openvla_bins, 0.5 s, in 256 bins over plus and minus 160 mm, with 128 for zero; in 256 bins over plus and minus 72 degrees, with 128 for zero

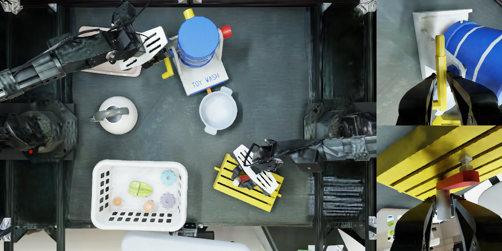R 153 171 804, -28 46 84, 63 75 -20, 17. L -67 -193 719, 45 -18 87, 81 -32 -49, 13. Camera 870, 1 -1 -100

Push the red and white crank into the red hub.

128 127 99 128 127 128 0 128 128 128 128 128 128 0
